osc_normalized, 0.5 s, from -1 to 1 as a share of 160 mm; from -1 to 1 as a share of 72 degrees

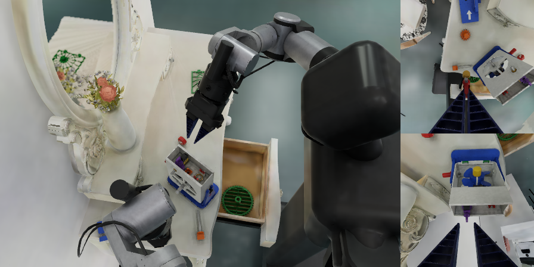R 368 -127 270, 28 40 -87, -85 53 -4, 26. L 403 124 271, 1 -23 -97, 27 -93 23, 6. Camera 280 334 1124, 7 -49 -87, -99 -14 0

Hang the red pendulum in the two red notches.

[0.000, 0.000, 0.000, 0.000, 0.000, 0.000, 0.51, -0.215, -0.220, 0.154, -0.043, 0.150, 0.186, 1.00]
